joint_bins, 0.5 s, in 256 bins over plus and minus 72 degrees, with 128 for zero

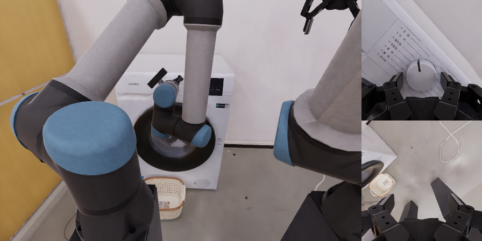R joints -205 -116 115 -90 -90 18, 337 -257 1063, 2 -1 -100, -67 -74 -1, 85. L joints -211 -35 130 -259 -60 -54, 601 189 808, 97 0 -24, 17 -70 69, 61. Camera -211 109 1114, 85 4 -52, 5 -100 0

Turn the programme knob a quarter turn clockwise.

128 128 128 128 128 128 255 128 128 128 128 128 128 183
